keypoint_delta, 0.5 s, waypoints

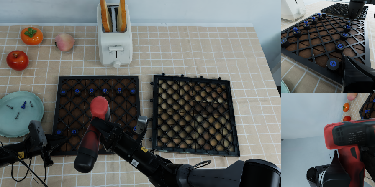R -77 653 241, -82 2 57, -3 100 -8, 50. L -211 835 259, 77 48 42, 47 1 -88, 2. Camera 863, 6 88 47, 100 -7 0

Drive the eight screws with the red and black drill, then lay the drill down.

R503522499498557499503472503 L499507499491511503495511495
